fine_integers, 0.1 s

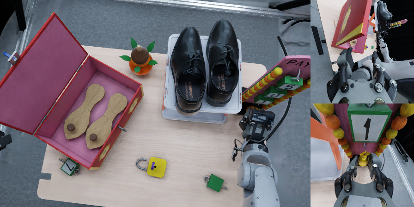R 462 -324 63, 94 -7 -35, -6 -100 4, 29. L 254 382 308, 53 -66 -53, -5 -65 76, 53. Camera 230 0 943, 24 3 -97, 12 -99 0
46165,-32397,6282,25223,-351,17534,2946,25363,38168,30838,21924,2347,6631,5321

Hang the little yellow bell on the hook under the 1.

46165,-32398,6282,25211,-337,17543,1654,26344,34936,31389,23051,933,6993,5354
